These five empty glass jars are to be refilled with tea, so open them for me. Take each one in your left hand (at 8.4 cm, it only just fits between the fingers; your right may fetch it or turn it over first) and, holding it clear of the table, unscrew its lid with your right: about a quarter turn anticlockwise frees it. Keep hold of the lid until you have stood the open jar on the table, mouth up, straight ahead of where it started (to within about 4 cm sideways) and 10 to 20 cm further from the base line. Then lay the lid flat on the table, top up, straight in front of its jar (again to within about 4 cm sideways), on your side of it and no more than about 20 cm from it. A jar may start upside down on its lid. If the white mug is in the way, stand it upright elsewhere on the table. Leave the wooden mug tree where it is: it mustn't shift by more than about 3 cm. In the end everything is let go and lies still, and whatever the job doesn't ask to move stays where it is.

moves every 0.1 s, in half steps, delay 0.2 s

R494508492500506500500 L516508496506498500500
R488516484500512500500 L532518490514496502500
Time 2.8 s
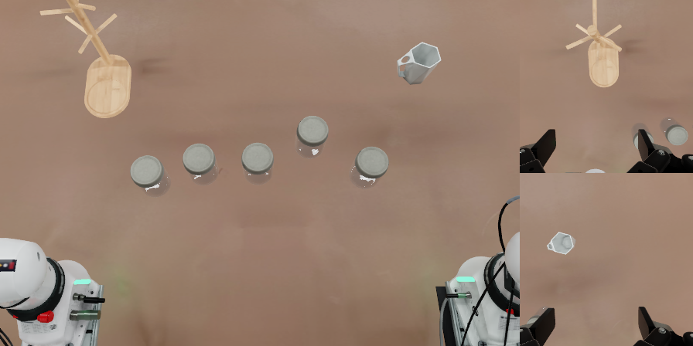C569 R649635405503600495599496485088e638595294 L390636400496600499600504501089e375593287

R480528474502522500500 L556530482524494504500
R470534464504530500500 L574538467530492504500
R466530458504528500500 L570534455530492506500
R460530450504530500500 L566534446534492508500
R458530448506532502500 L560534448536490508500
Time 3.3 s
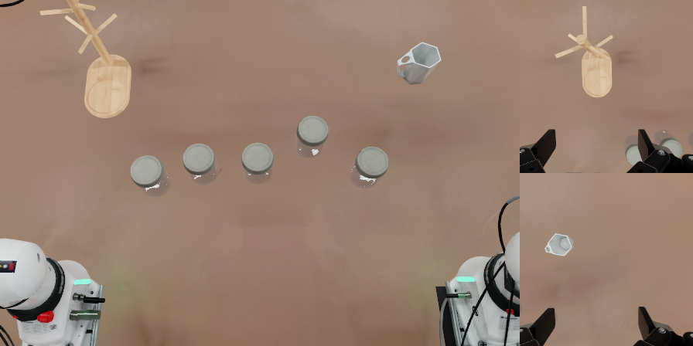C569 R648639404503600494597496476088e637594292 L399641402496600508600504504089e376593281

R458536446506536502500 L560538452538490510500
R466528456506528502500 L536530460530492510500
R466530454506528502500 L538530462530492510500
R464530454506530502500 L542530466532490508500
R458536452506534502500 L556532468538490508500
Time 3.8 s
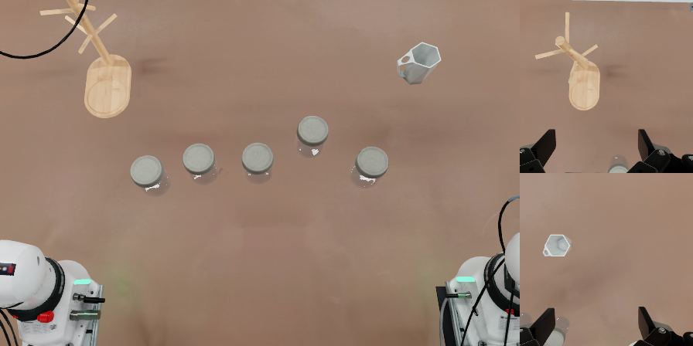C569 R643645397503600495591495459088e636592283 L413648395493596526600505508089e378592265

R464526460504526502500 L540524470530492508500
R464528458506526502500 L542524466530492508500
R464528458506530502500 L544524468534492508500
R460534454506534502500 L556526470538490508500
R466526460506526502500 L540520472530492506500
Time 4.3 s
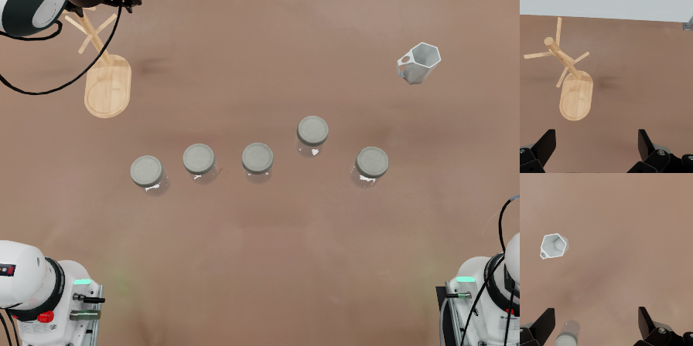C569 R639651391503600495583495445088e634592275 L425654391489590541599506514089e380593256

R466526458506526502500 L540520472530492506500
R466528456506530504500 L540518476534492508500
R462534452506534504500 L548522478540490508500
R468526460506528502500 L534516482532492508500
R468526460506528502500 L536516480532494506500
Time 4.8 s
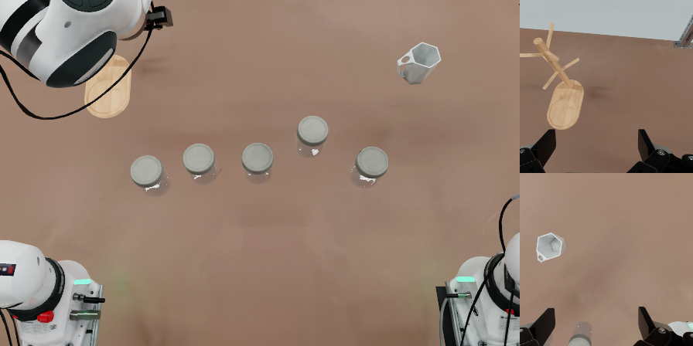C569 R634658385502600496573496431088e633592268 L437661387485582555598505519089e383595250

R468526458506530502500 L538514482534494506500
R466532456506534502500 L550516480538492506500
R472524462506528502500 L538512484532494506500
R472526460506528500500 L542512482530496506500
R472526460506530502500 L544512484532496506500
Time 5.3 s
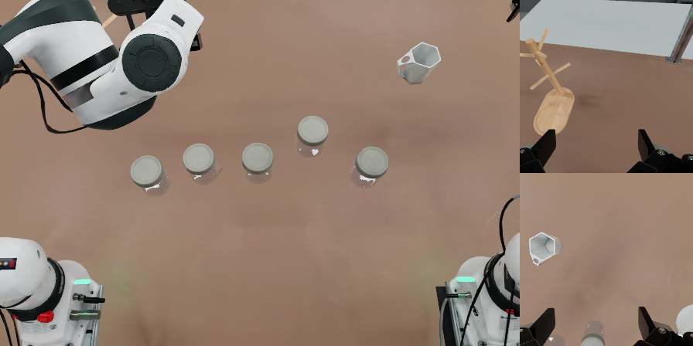C569 R629664380501600496560496420088e632592261 L450668382481571567597504523089e389597246

R470530456508534502500 L554514482534496506500
R476524464506526502500 L542508486530498506500
R480520466506524500500 L546506486530500504500
R482518468506524500500 L552502488530500504500
R480518470506526500500 L564504484532502504500
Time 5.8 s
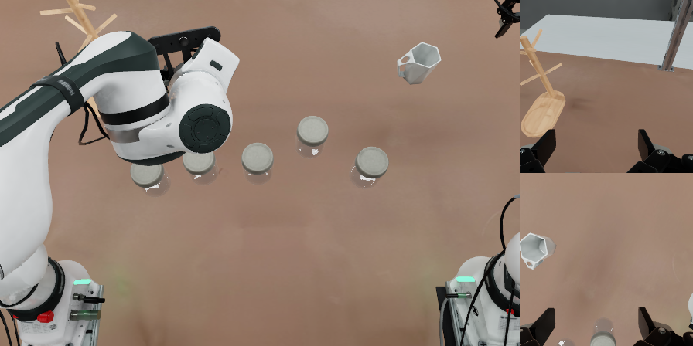C569 R624670374501600497547497412088e631593255 L461676376479562576597503525089e397600243

R484514474506520502500 L552498490528502504500
R486510478506516502500 L556498490528502504500
R490506482506514502500 L560498488528504502500
R490504484506514500500 L572502487528506502500
R492502486506512500500 L558498492526506502500
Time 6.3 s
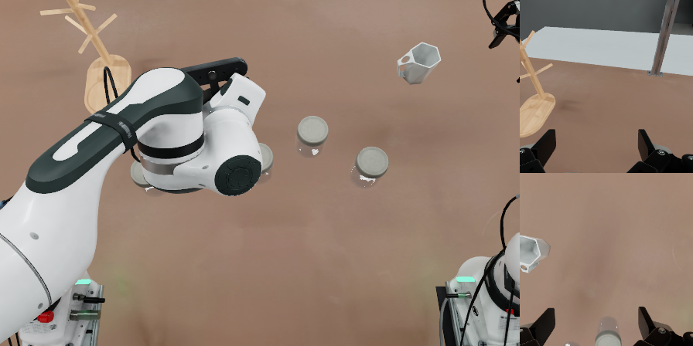C569 R621673370501600497538497408088e629594251 L472682370479553582597501524089e404605239

R492500488506510500500 L562498490526506504500
R494496492506508502500 L566500488524508502500
R496494492504506502500 L578506485524510502500
R496494494504506502500 L564500490522508502500
R496494494504506502500 L566504488522510502500
